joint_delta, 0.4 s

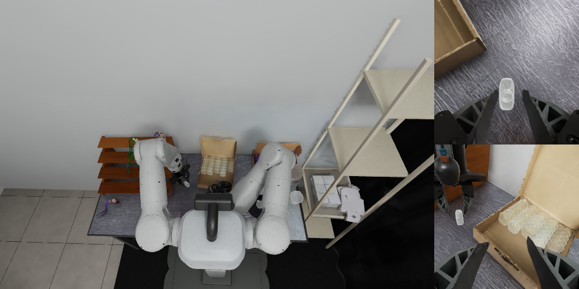R joints 13 -78 -52 -140 100 -27 -79, 313 23 166, 73 35 -59, 55 -81 20, 51. L joints -21 -81 90 -88 -53 -28 -21, 371 192 35, -15 -21 -97, -81 58 0, 35. Camera -170 -35 1308, 54 3 -84, 3 -100 -2

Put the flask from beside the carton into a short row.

R500500500500500500500501 L501498498500500503501497
